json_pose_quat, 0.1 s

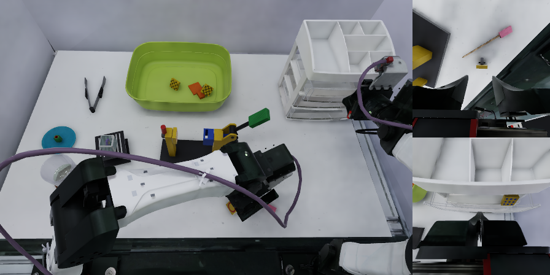R 418 -413 169, 91 5 -41, 4 -100 -3, 0. L 165 -89 77, 13 -21 -97, -87 -50 -1, 64. Camera -3 6 704, 49 -3 -87, -1 -100 3
{"right": {"position": [0.418, -0.413, 0.169], "rotation": [0.022, -0.838, -0.010, -0.545], "gripper": 0.000}, "left": {"position": [0.165, -0.089, 0.077], "rotation": [0.059, 0.858, -0.497, 0.111], "gripper": 0.064}}

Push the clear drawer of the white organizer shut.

{"right": {"position": [0.435, -0.414, 0.178], "rotation": [0.012, -0.825, -0.005, -0.566]}}
